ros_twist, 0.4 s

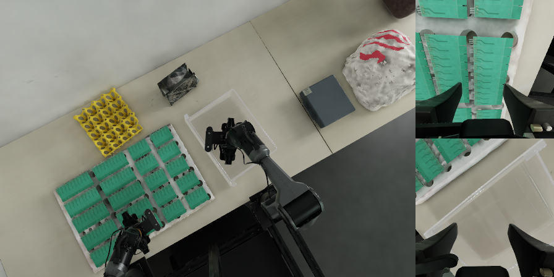R 276 -243 142, 7 14 -99, 84 -55 -2, 82. L 157 193 72, 6 9 -99, -100 -4 -6, 66. Camera 194 -121 1111, 13 -8 -99, -48 -88 0

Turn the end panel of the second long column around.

right_twist: {linear: {x: 0.000, y: 0.000, z: 0.000}, angular: {x: 0.00, y: 0.00, z: 0.00}}
right_gripper: {position: 0.082}
left_twist: {linear: {x: 0.087, y: 0.129, z: 0.041}, angular: {x: -0.03, y: 0.07, z: 0.22}}
left_gripper: {position: 0.078}
